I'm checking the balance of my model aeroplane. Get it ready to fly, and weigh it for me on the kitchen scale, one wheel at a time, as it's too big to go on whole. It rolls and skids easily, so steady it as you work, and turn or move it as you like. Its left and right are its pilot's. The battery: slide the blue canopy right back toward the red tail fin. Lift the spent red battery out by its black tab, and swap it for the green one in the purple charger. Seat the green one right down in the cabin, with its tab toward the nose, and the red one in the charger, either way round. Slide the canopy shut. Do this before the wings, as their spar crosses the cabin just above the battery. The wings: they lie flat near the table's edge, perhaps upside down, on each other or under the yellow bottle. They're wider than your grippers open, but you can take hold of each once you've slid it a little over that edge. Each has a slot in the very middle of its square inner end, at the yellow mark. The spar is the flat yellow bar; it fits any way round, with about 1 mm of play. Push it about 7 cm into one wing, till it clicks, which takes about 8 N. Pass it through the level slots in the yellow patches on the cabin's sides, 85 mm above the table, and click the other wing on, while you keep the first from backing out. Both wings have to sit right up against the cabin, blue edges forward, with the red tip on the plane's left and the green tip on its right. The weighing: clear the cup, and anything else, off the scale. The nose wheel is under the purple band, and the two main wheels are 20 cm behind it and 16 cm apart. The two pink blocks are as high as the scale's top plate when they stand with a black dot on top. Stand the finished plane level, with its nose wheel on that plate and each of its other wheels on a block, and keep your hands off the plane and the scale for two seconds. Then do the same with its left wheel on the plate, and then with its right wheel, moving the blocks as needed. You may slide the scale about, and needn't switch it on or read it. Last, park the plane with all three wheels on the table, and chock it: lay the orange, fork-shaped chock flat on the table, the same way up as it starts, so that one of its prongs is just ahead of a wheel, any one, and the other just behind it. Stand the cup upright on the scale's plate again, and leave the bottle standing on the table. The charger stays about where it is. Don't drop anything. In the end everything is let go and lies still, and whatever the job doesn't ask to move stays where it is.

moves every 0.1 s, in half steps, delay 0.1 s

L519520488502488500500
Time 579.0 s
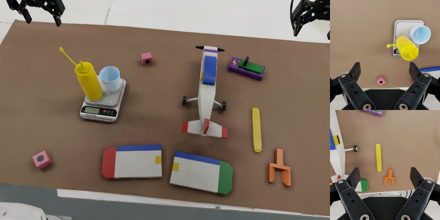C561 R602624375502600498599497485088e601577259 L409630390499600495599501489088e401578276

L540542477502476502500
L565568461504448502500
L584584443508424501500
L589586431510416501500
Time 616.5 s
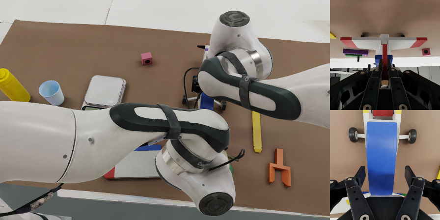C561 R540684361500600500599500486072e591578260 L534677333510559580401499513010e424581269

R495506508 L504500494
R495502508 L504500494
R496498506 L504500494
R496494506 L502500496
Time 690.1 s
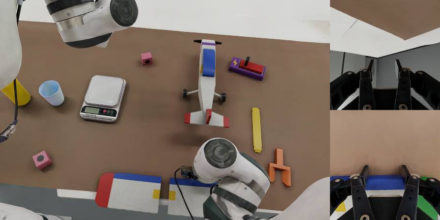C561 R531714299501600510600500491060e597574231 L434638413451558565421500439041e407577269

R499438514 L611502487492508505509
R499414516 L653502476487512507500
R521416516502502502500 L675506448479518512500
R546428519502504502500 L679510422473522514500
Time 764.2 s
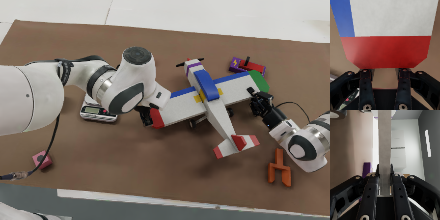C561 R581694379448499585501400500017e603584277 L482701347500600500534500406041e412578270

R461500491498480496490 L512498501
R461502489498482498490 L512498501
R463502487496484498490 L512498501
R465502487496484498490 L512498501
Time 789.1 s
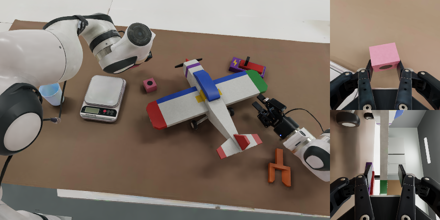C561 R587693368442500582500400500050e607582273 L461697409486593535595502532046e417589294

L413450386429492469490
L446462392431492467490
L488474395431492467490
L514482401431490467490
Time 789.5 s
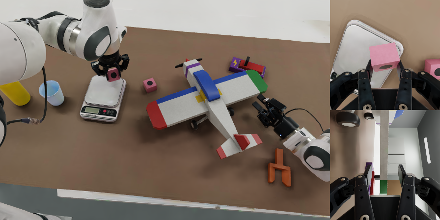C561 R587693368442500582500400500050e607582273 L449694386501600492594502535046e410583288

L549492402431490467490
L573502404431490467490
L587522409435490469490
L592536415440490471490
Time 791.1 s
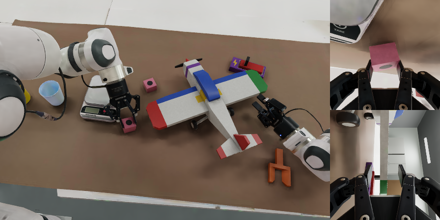C561 R587693368442500582500400500050e607582273 L468706345528570434591502541046e411590300

L505494518
L505498508
hold
hold
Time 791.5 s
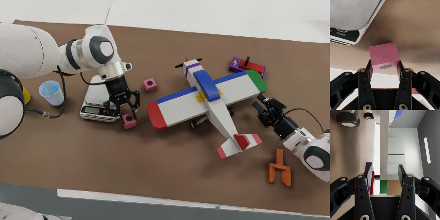C561 R587693368442500582500400500050e607582273 L468705348529571436591500542046e410590300

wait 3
L500512496
L502522494
L501530492
L501534492
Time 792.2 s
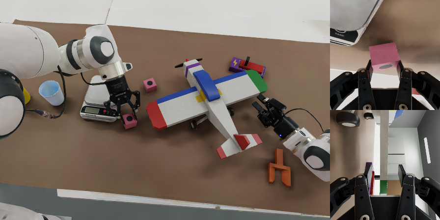C561 R587693368442500582500400500050e607582273 L468706348530571436591500542046e411590300

L501534492
L501536492
L501536492
L501536492
L501536492
L501536492
L501536492
L501536492
L501536492498500502522
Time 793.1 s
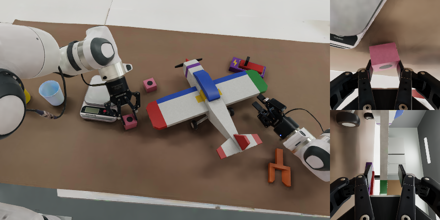C561 R587693368442500582500400500050e607582273 L468707348530571436591500542046e411591301

L501536492498500502522
L501536492498500502522
L501532492498500502515
L499518492
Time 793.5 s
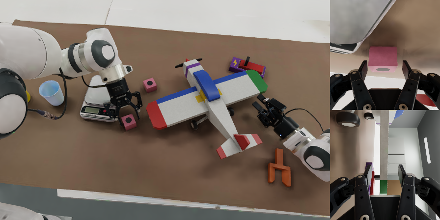C561 R587693368442500582500400500050e607582273 L468711347530570436591501542068e411592302

hold
L498490500
L498486502
L496486502
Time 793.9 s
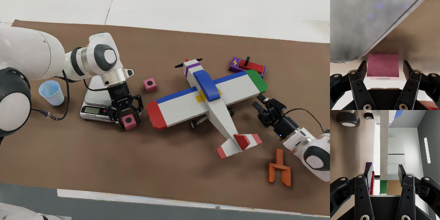C561 R587693368442500582500400500050e607582273 L469713347529570435591501542069e411593303

L496488502
L496490500
L496494498
L496498496
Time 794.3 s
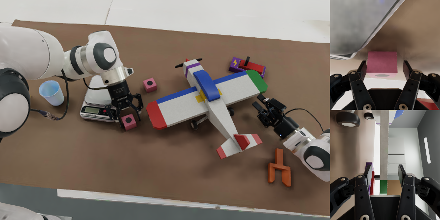C561 R587693368442500582500400500050e607582273 L469711348529571436591500542069e411592302

L496500494
L498502494
L498502494
L498502496
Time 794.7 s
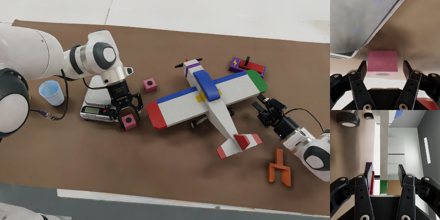C561 R587693368442500582500400500050e607582273 L469711347529571436591501542069e411592302

hold
hold
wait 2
R509500483507490489500 L491480519
R516500469513478481500 L483458537
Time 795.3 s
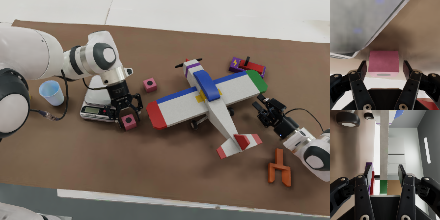C561 R587693368442501581499400500050e607582273 L468711347529570435591501542069e411592302

R525500456523460466500 L480434556502502500520
R533498453535448455500 L479418572502502502520
R537498459542442451500 L505400570507504508518
R535506465544438448500 L527390566509506513505
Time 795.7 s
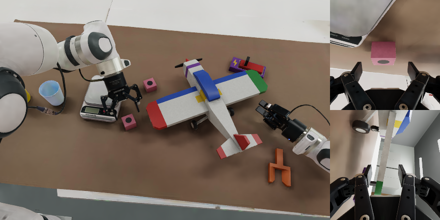C561 R589692359425504567480404483050e610582272 L467700353530570436591499542088e411591301

R530514468546434450500 L567384563520510527500
R524522468548432450500 L599382561529512538500
R524526468549430454500 L635396560544514545500
R526528468549428456500 L659410558556512546500
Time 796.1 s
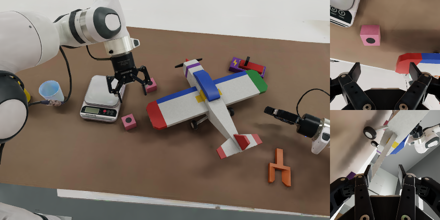C561 R592691354410513542465420451050e613583273 L478683361517581444593506537088e415590298

R528528468549428458500 L675434555563508539500
R529526466549426460500 L685456556569504531500
R529524466549426464500 L688480548568500519500
R527524464550424466500 L690496542563496509500
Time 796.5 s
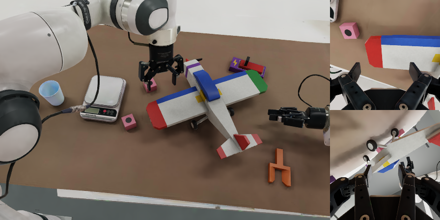C561 R596692349405527514472445421050e613584276 L505671363499597474594510534088e425591294

R525524466550422466500 L673508531550494502500
R521526466548420468500 L652512522538494499500
R521524466546418470500 L616512521526494498500
R523524466546418470500 L590510523516494499500
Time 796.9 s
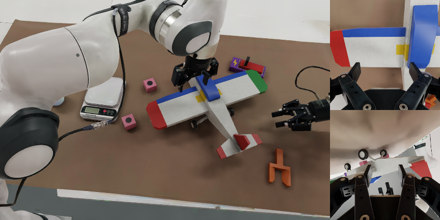C561 R599693344411543489499473404050e612584276 L528671362499600495594502535088e433593292

R525524466546418470500 L556510528510494499500
R527520464546418472500 L535508533508492499500
R527516462544416473500 L521508533506492500500
R527512460542414475500 L514508531506494502500
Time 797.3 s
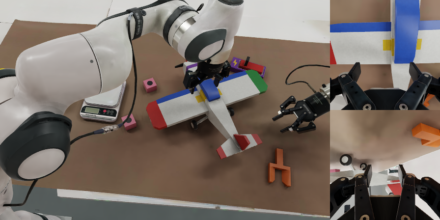C561 R602696339427561468537495407050e609583275 L533671362500600498594501535088e437596293

R529510460538414475500 L512506527504494502500
R529512458536412477500 L512508527504494502500
R530516452532412477500 L514508521502494500500
R530518446530410478500 L511508513
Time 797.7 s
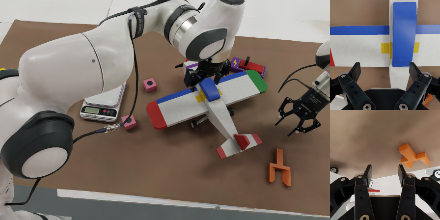C561 R606697335454577456573505432050e606580269 L534672364500600500593501537088e438597294

R530520442524416478500 L505504508
R529518440521424480500
R528518442515440485500 L494494498
R528518446511452487500 L494494496
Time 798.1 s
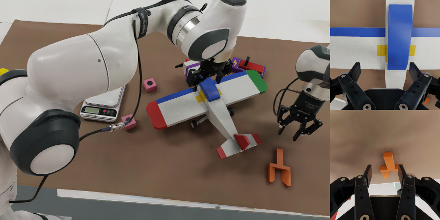C561 R610699329480586453594503466050e604577261 L536673366500600500592500538088e439599295

R523514458505470492500 L494494496
R518510471502482494500 L496498494
R515508481500490496500 L496498496
R513508487498494496500 L496498496
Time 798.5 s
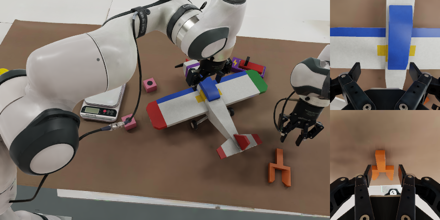C561 R611699326487588455597502476050e604576256 L536672366500600499592500538088e439599295

R513508489498494496500 L496498496
R513506487496496496500 L496498496
R509506489 L496498496
R506504494 L496498496
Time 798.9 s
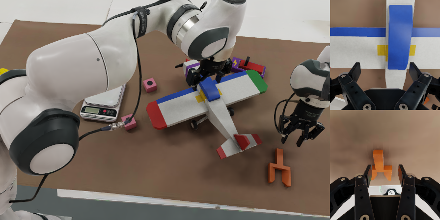C561 R612700324488588454598501478050e604576256 L536672366500600499592500538088e439599295

R504502498 L496500496
R504500500 L496502496
R504500500 L496502496
L496504498
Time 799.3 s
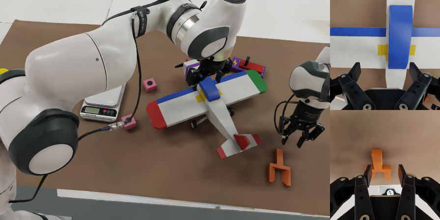C561 R612700324489588453598501478050e604576256 L535672365500600499592501538088e439599295

hold
hold
hold
hold
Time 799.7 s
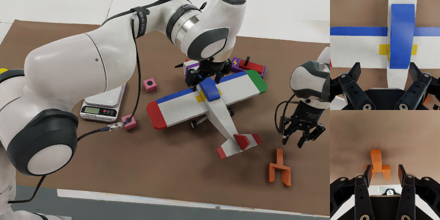C561 R613700324489588453598501478050e604576256 L535672365499600499592501538088e439598295

L502500504
L502500504
hold
hold
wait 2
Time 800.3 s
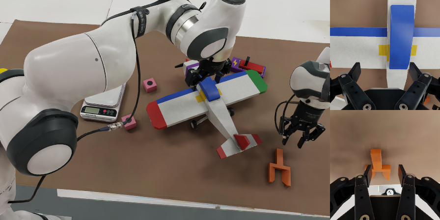C561 R613700324489588453598500478050e604576256 L535672365500600500592500538088e439599295

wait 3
L519508509
L538514519
L546536523
L552556528
L544576525
L536586521
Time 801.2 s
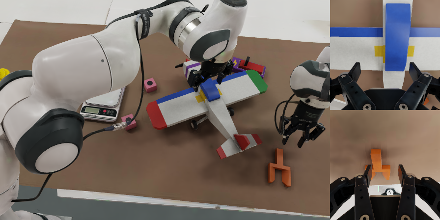C561 R613700324489587453598500478050e604576256 L538678367500600499593500538088e441602297

L525578518
L519566513
L513550509
L510542505
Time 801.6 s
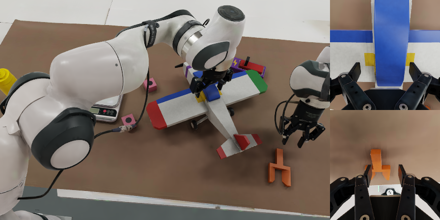C561 R613700324489587453598500478050e604576256 L541688368501600498593500538088e444606299

L508526505
L506518506
L506510506
L508508505
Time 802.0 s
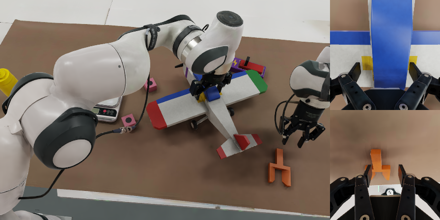C561 R613700324489587453598500478050e604576256 L541691368501600498593500538088e444606300

L508508505
L508508505
L508508505502500502460
L508506503502500502460
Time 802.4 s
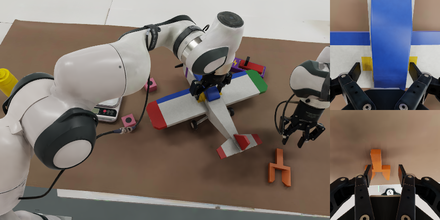C561 R613700324489587453598500478050e604576256 L541691368500600499593501537087e444607300

L506504506502498500460
L506500506500498500460
L498502502498498502460
L498502502498498502460
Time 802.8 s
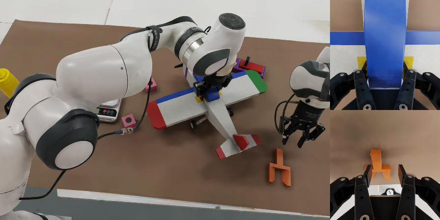C561 R613700324489587453598500478050e604576256 L542691369500600500593500537058e445607300

L498502500498498502460
hold
L498504498
L498504496
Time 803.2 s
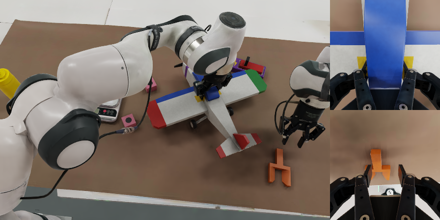C561 R613700324489587453598500478050e604576256 L542691369500600500593500538058e445608300

L498504496
L498504496
L500504496
L498504496
L498504496
L498504498
L498504498
L498504498
L498504498
L498504498
L498504498
L498504498
L498504498
L498504498
L498482498
L498460498
L482446499
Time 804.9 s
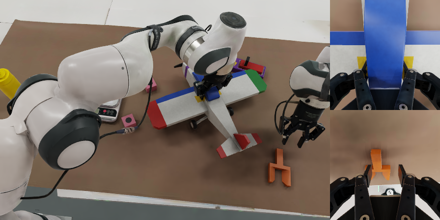C561 R613700324489587453598500478050e604576256 L542691369499600500592501538058e445608300

L464432503500498500490
L427422512502488498490
L387410517504478496490
L351406518504466494490
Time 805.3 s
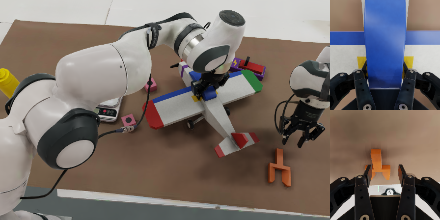C561 R613700324489587453598500478050e604576256 L535690370495600498590505543058e442605299

L330402511503458492490
L324408504505450488490
L325418495505446488490
L329428491505444488490
